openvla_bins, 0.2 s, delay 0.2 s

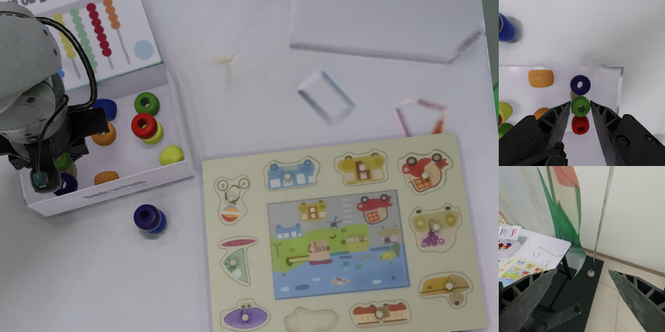R 472 -47 509, -21 -57 80, 93 -37 -1, 78. L -229 -12 907, -3 31 95, -97 23 -11, 30. Camera 858, -12 -27 -95

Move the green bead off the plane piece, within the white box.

128 128 128 128 128 128 255 136 125 114 129 134 126 64
